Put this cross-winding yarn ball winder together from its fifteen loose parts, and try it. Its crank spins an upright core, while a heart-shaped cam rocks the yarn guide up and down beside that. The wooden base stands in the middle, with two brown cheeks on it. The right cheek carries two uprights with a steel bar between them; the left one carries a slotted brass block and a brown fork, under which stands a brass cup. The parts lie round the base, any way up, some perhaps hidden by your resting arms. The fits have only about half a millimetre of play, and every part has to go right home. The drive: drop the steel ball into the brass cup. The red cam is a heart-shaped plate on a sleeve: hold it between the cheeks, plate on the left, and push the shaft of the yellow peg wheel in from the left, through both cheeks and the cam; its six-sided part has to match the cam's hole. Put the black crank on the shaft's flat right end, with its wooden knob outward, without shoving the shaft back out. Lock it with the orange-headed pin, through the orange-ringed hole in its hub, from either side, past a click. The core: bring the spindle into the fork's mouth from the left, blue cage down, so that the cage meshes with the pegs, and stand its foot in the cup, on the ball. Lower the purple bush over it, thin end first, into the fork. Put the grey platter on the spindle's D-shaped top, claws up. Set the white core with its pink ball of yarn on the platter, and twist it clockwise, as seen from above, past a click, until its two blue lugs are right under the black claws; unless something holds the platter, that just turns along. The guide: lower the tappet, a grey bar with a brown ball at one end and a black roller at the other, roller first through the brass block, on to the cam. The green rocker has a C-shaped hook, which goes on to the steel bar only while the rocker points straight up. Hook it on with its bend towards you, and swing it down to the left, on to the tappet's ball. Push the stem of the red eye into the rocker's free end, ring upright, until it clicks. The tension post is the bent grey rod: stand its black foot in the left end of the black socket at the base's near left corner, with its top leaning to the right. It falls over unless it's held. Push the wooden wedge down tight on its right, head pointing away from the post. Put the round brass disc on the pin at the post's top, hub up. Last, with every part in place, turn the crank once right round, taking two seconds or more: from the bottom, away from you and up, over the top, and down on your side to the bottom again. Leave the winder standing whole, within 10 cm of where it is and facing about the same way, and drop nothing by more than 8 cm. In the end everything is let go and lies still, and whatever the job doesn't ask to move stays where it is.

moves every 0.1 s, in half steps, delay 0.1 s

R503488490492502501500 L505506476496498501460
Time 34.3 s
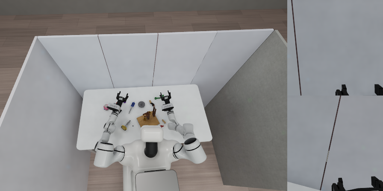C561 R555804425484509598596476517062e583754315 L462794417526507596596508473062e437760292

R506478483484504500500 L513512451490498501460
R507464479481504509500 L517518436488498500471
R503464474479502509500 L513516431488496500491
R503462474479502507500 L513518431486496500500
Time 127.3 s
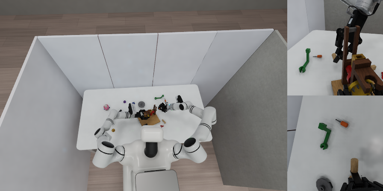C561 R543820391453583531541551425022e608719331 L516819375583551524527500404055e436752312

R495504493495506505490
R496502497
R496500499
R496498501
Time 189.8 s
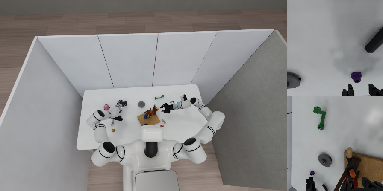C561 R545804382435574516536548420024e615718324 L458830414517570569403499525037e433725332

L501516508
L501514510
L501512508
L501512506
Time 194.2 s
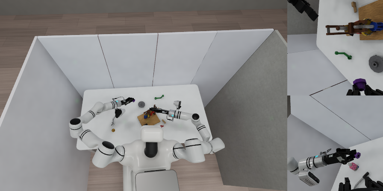C561 R519772369408523531536580548035e613746292 L484788396570551550452585480017e406717314

R484498496518492504500e469526502 L526476473484492466490e493548461
R492496499510494503500e480518501 L526476473484490468490e495552459
L526474473486490466490
L528474471486492466490
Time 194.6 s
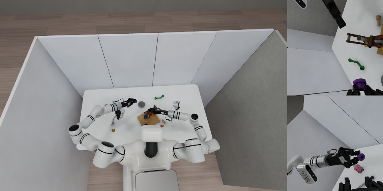C561 R517772368406518528532575558035e609750292 L490781390578537550479592466017e405726307

L526476473484492466490
L528472473484492466490
L526476475486494468490e514550459
L519484482493496479490e512542467
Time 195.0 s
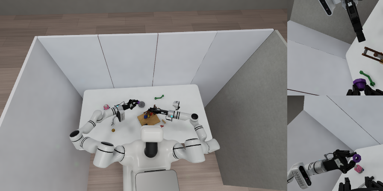C561 R517772368406518528532575558035e608750293 L495777386582525551500590457017e405732301

L514488488494494483490
L514486488492496483490
L512486487492496483490
L510488489494496487490e511524477
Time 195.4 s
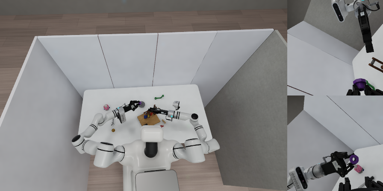C561 R517772368406518528532575558035e608750293 L498774383583516553515586452017e408739296

L507492493497498492490e511522481
L507490495497498492490
L507492493495498489490
L507492491496498487490
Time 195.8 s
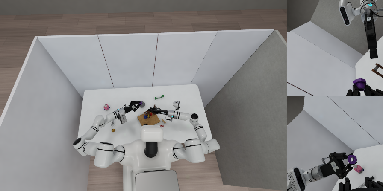C561 R517772368406518528532575558035e608750293 L500772381583512554521583449017e409742293

L507494493497498492490
hold
hold
hold
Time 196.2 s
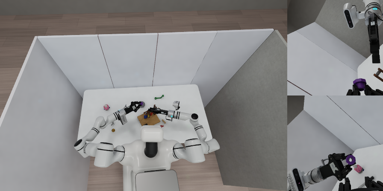C561 R517772368406518528532575558035e608750293 L501771380583509555525582448017e410744291

hold
R490492515
R482484532
R474480541
R474482541
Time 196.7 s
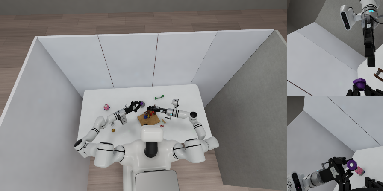C561 R515770372406518528531575558035e608750297 L501771380583509555525582448017e410744291

R485488524
R482498514
R476504513
R472502510
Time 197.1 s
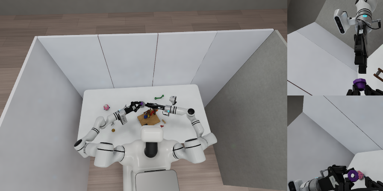C561 R510768378406518528532575558035e606750302 L501771380583509555525582448017e410744291

R485502506
R487504504
R487506504
R486504502
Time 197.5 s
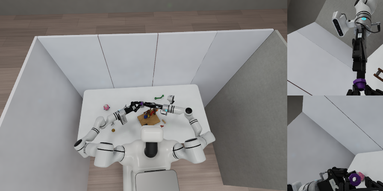C561 R507768379406518528532575558035e604750304 L501771380583509555525582448017e410744291

R488504502
R486504502
R485504504e483508506
R490504503e485508504
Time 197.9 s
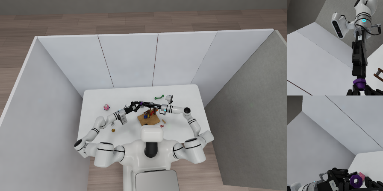C561 R504769379406518528532575558035e602751305 L501771380583509555525582448017e410744291

R496498501
hold
R500500500500500502465
R500500500500500502465
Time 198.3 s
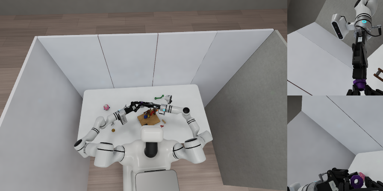C561 R503769380406517528531575558025e601752305 L501771380583509555525582448017e410744291

R502500500498500500476
R502500500498500500476
R500500500500500500476
hold
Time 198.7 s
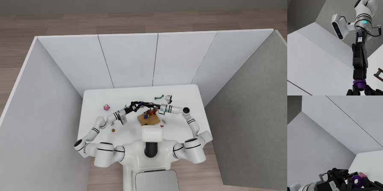C561 R503769380406517528531575558025e601752306 L501771380583509555525582448017e410744291

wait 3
L498500500500500500523
L498500500500500500523
L500500500500500500518
hold
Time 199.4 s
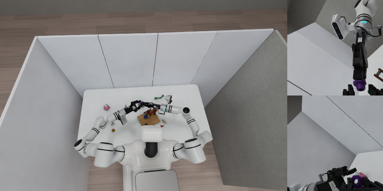C561 R503769380406517528531575558025e601752306 L501771380583509555525582448037e410744291

hold
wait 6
L487498492
L474498482
R502496498503496492490 L463496475
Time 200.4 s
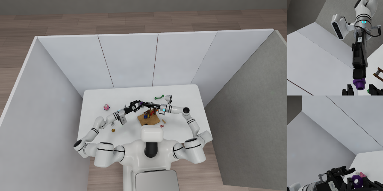C561 R503769380406517528531575558025e601751306 L499771380583509555525582448038e409743290

R504494499504492484490 L459494472
R504488497509488477490 L447492471502500502500
R505488495510484471490 L440490468505500505500
R503490496507488481490 L461494479e492494467
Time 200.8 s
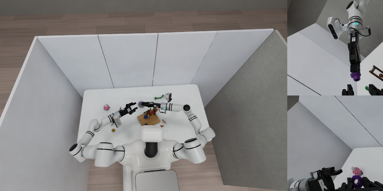C561 R504768379407528523537570561025e605746311 L490770374583509555524583449038e406740284

R503496494509488479490 L480494501509502511492e497496492
R507506491508486471490 L487488518518502519492
R505504493512482467490 L486484530523502525495
R507512493510482467490 L485484536524502530500
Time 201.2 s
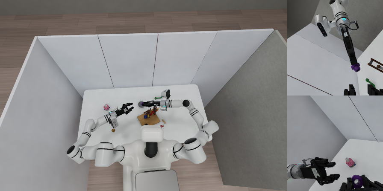C561 R505769378412544517542559568025e608737319 L484769375582513555515589456031e404738282

R507520491510482467490 L485482538526502532500
R507526493511482465490 L485484536528504532500
R507532491509482467490e477466539 L490488533526504530500
R507532493510482467490e471472536 L494492529524504531500
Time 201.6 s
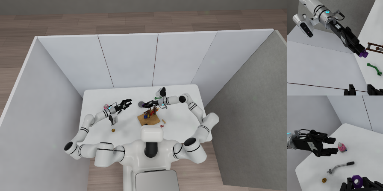C561 R507774377423563510546543578025e606727328 L481766383579521558493596474031e401733287

R507534493509482467490 L501498522524506533500
R505532493509482467490 L506504517524508533500
R510534497509484467490 L513512510522508533500
R509534495509482467490 L517518506520508533500
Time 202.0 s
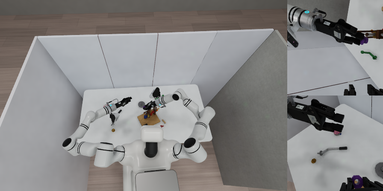C561 R508781376439579506544527585025e599721336 L480767388575530559469595490031e400728291

R509536493509484467490 L524522501518510535500
R507534493509484467490 L524524499518510535500
R507534493508482469490 L526522500518510535500
R507532495508482469490 L526524500518508535500
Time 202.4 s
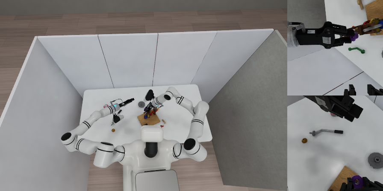C561 R510789375461592506537510592025e589715342 L484774388568543560444583505031e400717301

R507528495508486473490 L528520500519510537500
R505522495505490478490 L526520500521512537500
R503512496502494488490 L526514505521512537500
L529518506519512537500
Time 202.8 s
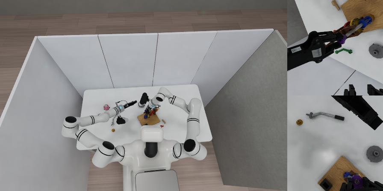C561 R511794374474596507531502595025e581712345 L487780388560551562427566516031e405702316

L533528507520514535500
L536542505516516532500
L531556508512516532500
L526562518512516532500
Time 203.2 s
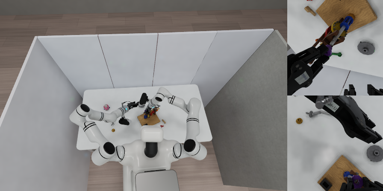C561 R511794374475597506531502595025e580712345 L491788390551558564415542530031e420695330

L518544513507510521500
L517546512504510517500
L514560518505514521500
L511568520505514523500
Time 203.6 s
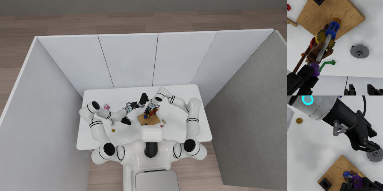C561 R511794374475597507531501595025e580712345 L494799394546563563411526539031e431700337

L514568518505514521500
L512564518504514519500
L510556515502512514500
L508544513502508512500
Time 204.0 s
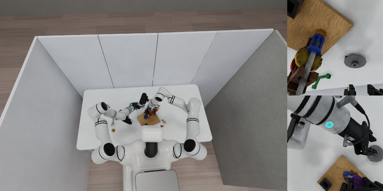C561 R511794374475597507531501595025e580712345 L496813399542567561413511548031e440708340

L503532506501506510500
L506526503501506508500
L505524507501506506500
L506524503501504506500
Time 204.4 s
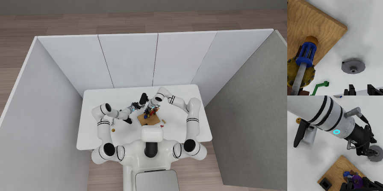C561 R511794374475597507531501595025e580712345 L496818401540568561414505551031e444711340

L502520502501502504500
L506516501499504504500
L502516502499504504500
L504516503501504504500
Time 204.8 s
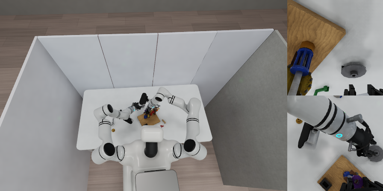C561 R511794374475597507531501595025e580712345 L497821402539569560415502553031e446715340

L502516500499504504500
L503512496
L500504498
L503502496
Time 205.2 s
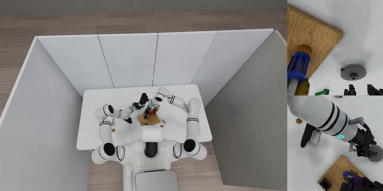C561 R511794374475597507531501595025e580712345 L496823403539570560416500554031e447716340

L503502496
L503502496
L503502496
L503502496
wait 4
R500480500502492502490
R500462500503484504490
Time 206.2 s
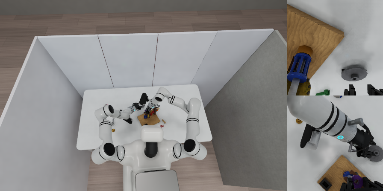C561 R511793373475597506528501596025e581712345 L497823402539570560416500554031e447716340

R499470504505476509490
R500488502505470509490
R502506502503482506490
R499510504501494504490
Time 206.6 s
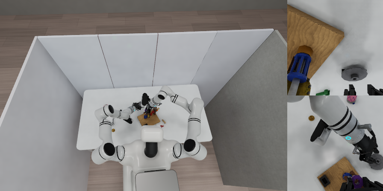C561 R511789373470595504511499599025e584711344 L497823402539570560416500554031e447716340

R500514502500496502490
R500516500500494502490
R500516500500494502490
R500516500500496502490
